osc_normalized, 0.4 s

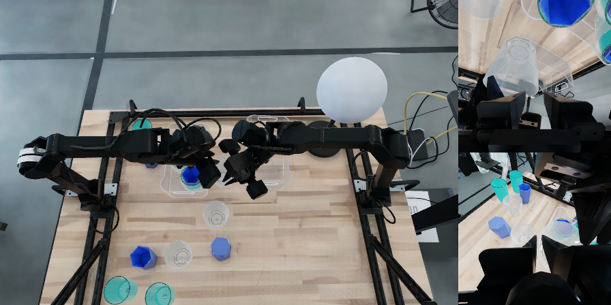R 9 28 211, -30 64 -71, 87 49 8, 8. L 75 67 229, 26 -61 -75, 87 48 -10, 26. Camera -285 20 1018, 43 0 -90, -1 -100 -1

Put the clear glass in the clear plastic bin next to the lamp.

[0.205, -0.147, -0.022, 0.001, -0.005, -0.309, 1.00, -0.233, 0.169, -0.017, -0.037, -0.012, -0.193, 0.33]
